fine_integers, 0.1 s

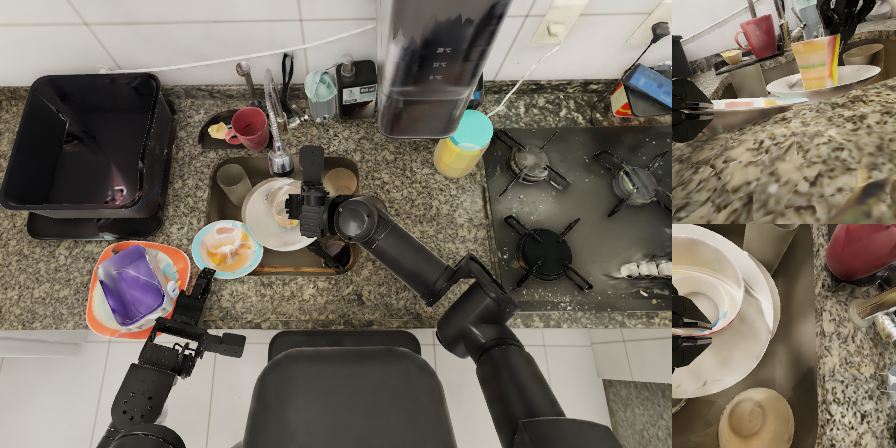R 513 107 150, 43 23 -87, 7 -97 -22, 6. L 334 311 161, 88 -10 -47, -42 31 -85, 2. Camera 150 -1 1048, 33 3 -94, 1 -100 -2
51334,10683,15012,-28306,-304,-6614,595,33439,31104,16124,-12194,18019,-8522,246

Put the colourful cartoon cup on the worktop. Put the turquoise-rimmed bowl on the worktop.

51240,10204,15396,-28210,-299,-6717,0,33468,31063,16511,-12160,18196,-8229,0
